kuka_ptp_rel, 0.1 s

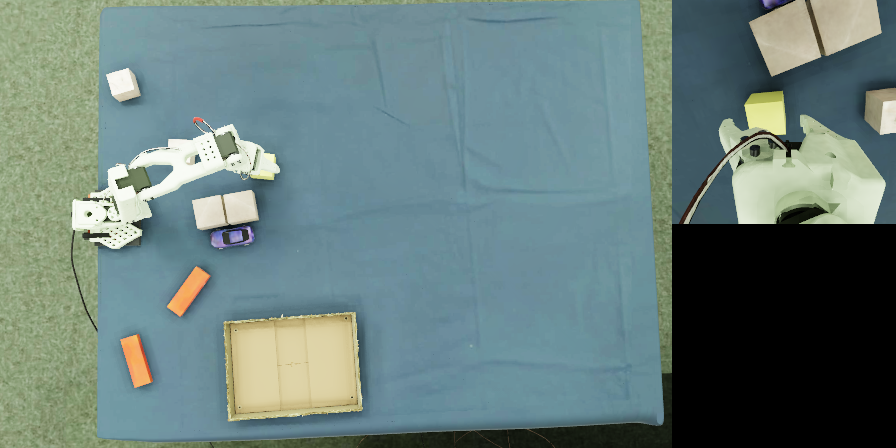R joints -21 18 -14 86 -31, 220 82 64, 1 0 -100, -98 21 -1, 61. Camera 343 -103 1113, 3 8 -100, 100 -2 2

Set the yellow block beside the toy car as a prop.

PTP_REL {A1 0.28, A2 2.00, A3 1.13, A4 -2.20, A5 0.88}
GRIP(61.7)
